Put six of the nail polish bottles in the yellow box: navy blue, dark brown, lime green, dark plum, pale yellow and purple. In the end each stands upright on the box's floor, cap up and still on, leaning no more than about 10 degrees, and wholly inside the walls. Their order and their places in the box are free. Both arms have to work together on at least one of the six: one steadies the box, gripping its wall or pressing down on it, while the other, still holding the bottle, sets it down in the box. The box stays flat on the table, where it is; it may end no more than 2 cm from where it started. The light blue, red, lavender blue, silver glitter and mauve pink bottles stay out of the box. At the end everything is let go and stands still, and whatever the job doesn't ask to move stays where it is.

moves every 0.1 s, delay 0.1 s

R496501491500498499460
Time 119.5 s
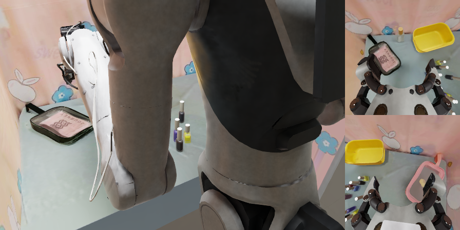C536 R537601494451557565580501559121e607596395 L433597444470557576593500537121e484592330

R492502482500496499460
R487505472499493498460
R486506467499492498460
R487505469499493498460
R487506469499493498466
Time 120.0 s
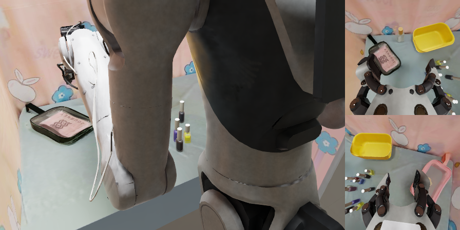C536 R532602483446559560575500566056e610595391 L433597444470557576593500537121e484592330

R486506467499492497482
R487506469499492497493
R486506469499491498500
R486507467499491498500
R487506470499492497500
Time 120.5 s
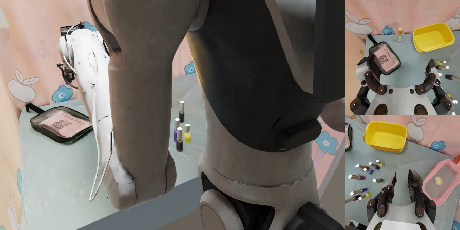C536 R526604468441562552565499576030e613594386 L433597444470557576593500537121e484592330

R487506469499491497500
R486506467499490497500
R487507469499491497500
R487507469499490498500
R486508467499489497500
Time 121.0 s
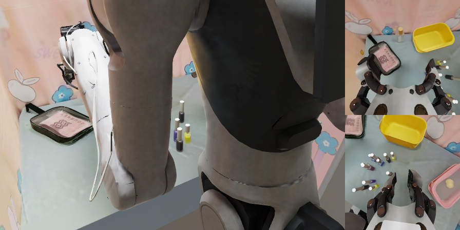C536 R520607453437566541552497585030e615593384 L433597444470557576593500537121e484592330

R487508470499490497500
R487508470499489497500
R487509468499488496500
R488509471499489497500
R487509471499488497500
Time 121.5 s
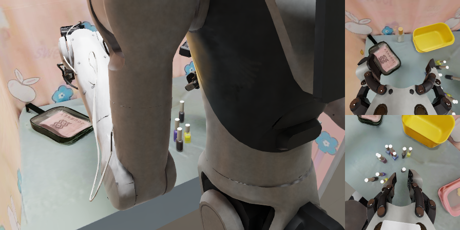C536 R514611437434570527534497594030e616592384 L433597444470557576593500537121e484592330

R486511469499486496500
R489508476499489497500
R491509479499489497500
R491510479499487496500
R492509482499489497500
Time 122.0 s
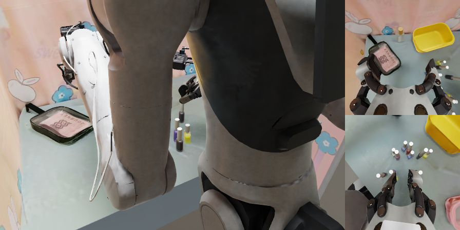C536 R509616424434574511513497599030e615593387 L433597444470557576593500537121e484592330

R493507487499491498500
R494508488499491497500
R495507491500492498500e497502516
R495504493500494499500e499501516
R498505495500495498500
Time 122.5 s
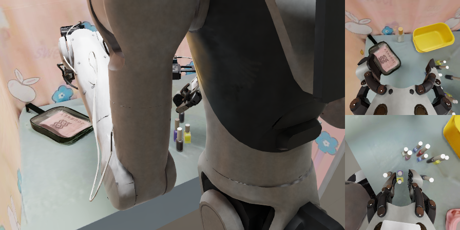C536 R506619418436577499497499600030e612595392 L433597444470557576593500537121e484592330

R499503497500497499500
R498503497500496499500
R498504495500495498500
R498505495500494498500e499500517
R497503496499495499500e501499517
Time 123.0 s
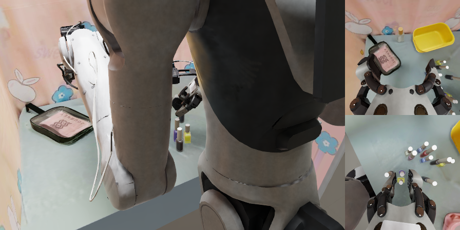C536 R506621416438579493489500599030e612595396 L433597444470557576593500537121e484592330

R500503501
hold
hold
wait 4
R502505501
R504511501
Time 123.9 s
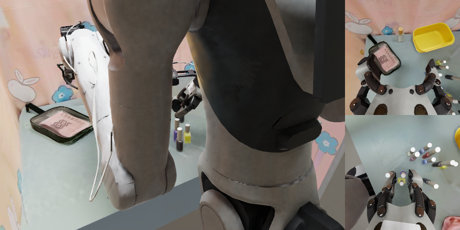C536 R505622415439579491486500599030e612595400 L433597444470557576593500537121e484592330

R505518501
R504521500
R503517500
R502513499e506498504
R501507500501500500471e504499504
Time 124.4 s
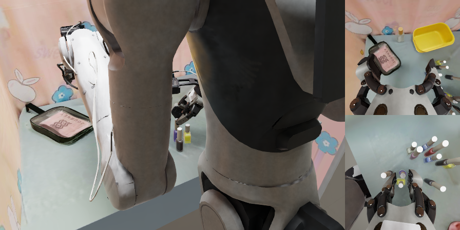C536 R506629416439579491486501599030e615594400 L433597444470557576593500537121e484592330

R501503501501500500471
R500500500500500500484
R500500500500500500487
R500500500500500500487
R500500500500500500487
R500492500
R500485499
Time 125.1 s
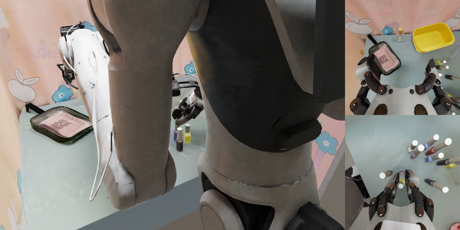C536 R507631416440579491486500599015e615594401 L433597444470557576593500537121e484592330

R497470501
R496460503
R492461508501502502490
R490468511501503502490e486501523
R493482508e493499520
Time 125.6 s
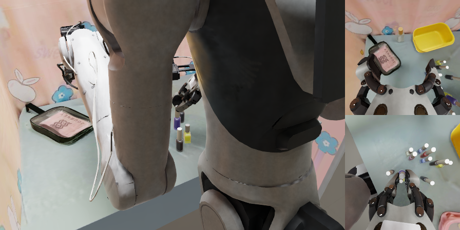C536 R506617417440579492488501599015e611595403 L433597444470557576593500537121e484592330

R497494505
hold
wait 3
R495492507500501500490
R490485513500503500490
R482482522500505501490e480497527
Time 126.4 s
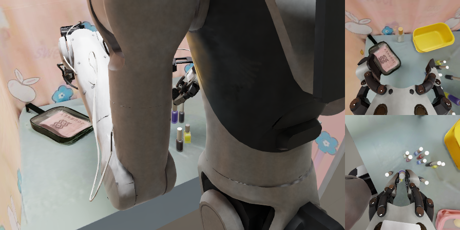C536 R504612420440580493489500599015e608595409 L433597444470557576593500537121e484592330

R478484526500505501490e479494535
R480486529502505500490
R479490529501505500490
R476491528500505501490e480491527
R477493528500506501490e484488531
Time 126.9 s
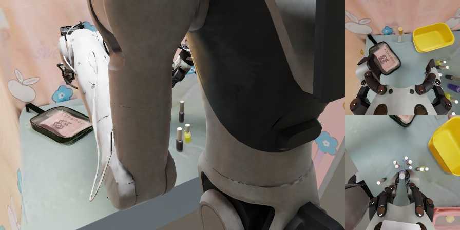C536 R493606432439579499498500600015e597593420 L433597444470557576593500537121e484592330

R479496530501506500490
R479498530500506500490
R477497528500505500490e482488520
R477497529500506500490e483486523
R478498530501506500490
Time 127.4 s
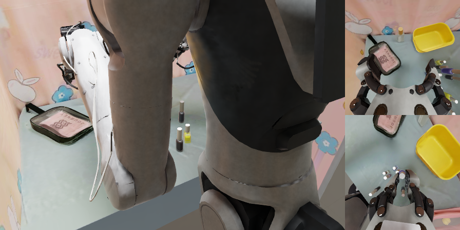C536 R482605446439579505509500600015e588587432 L433597444470557576593500537121e484592330

R478499528500505500490
R477498527500505500490
R476497528500506501490e481485515
R477497527500506501490e482484515
R479500528501505500490
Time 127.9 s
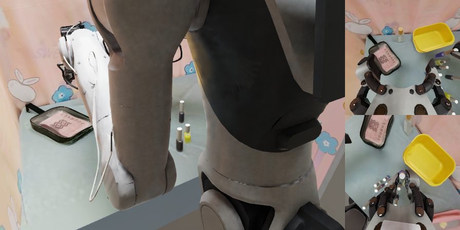C536 R471605461440579511519500598015e579581438 L433597444470557576593500537121e484592330

R477502528500506500490
R478502527500506500490
R478504526500505500490
R477507527500505500490
R479509525499505500490
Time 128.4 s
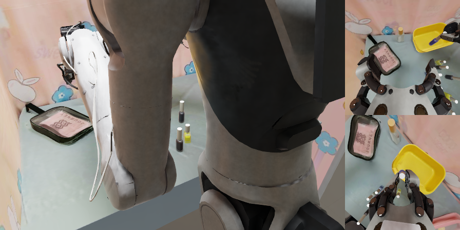C536 R460608475441579518529499596015e568574442 L433597444470557576593500537121e484592330

R481514522499505500490
R482520521500505500490
R484522518500504500490
R489523511
R493523506
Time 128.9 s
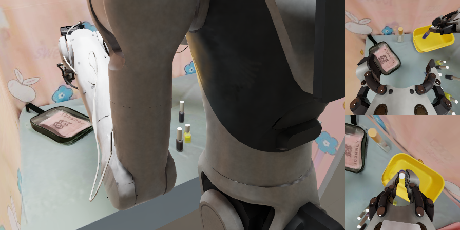C536 R451617486443579523536500593015e557567441 L433597444470557576593500537121e484592330

R496521503499501499490
R497517502
R496512501
R497507500
R498506499
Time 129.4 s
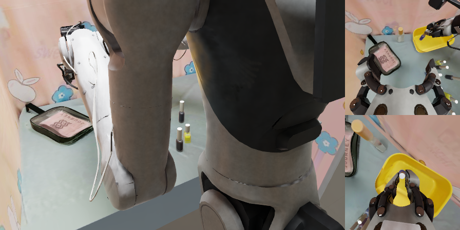C536 R450626489444579523537500593015e552563440 L433597444470557576593500537121e484592330

R498506499
R499507499
R499507499
R499507498
R499506498
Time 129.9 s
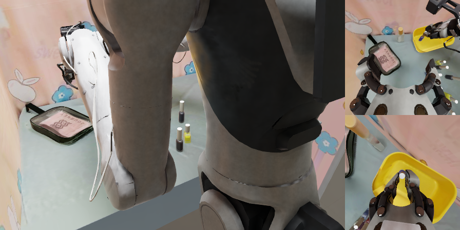C536 R450629489444579523538500593015e550562439 L433597444470557576593500537121e484592330

R499503498500500501515
R499502499500500500515
R500502499500500500512
hold
hold
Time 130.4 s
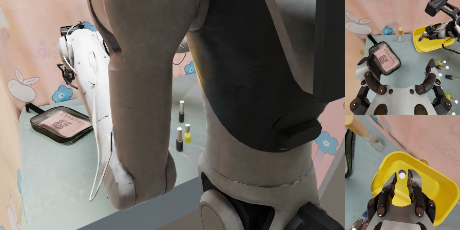C536 R449630489443579523537500593028e550562439 L433597444470557576593500537121e484592330

R501502499
R501502499
hold
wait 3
R500489500
R500479500
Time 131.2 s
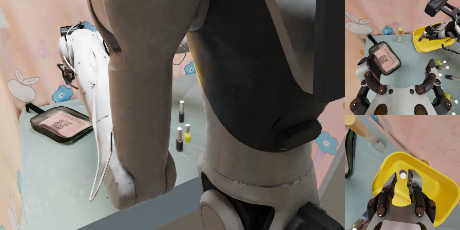C536 R449630488443579523537500593028e551562439 L433597444470557576593500537121e484592330

R504467494500498501500
R509462486500496500500
R514474479501494500500
R517487473500492500500
R520497472500492499500
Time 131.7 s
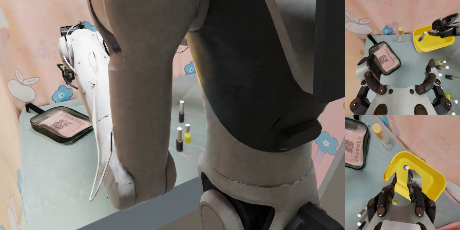C536 R454616481443580519531499595028e560569441 L433597444470557576593500537121e484592330

R520498473500492499500
R520499470500491499500
R519500472500492499500
R520500472500492499500
R520500470500491499500
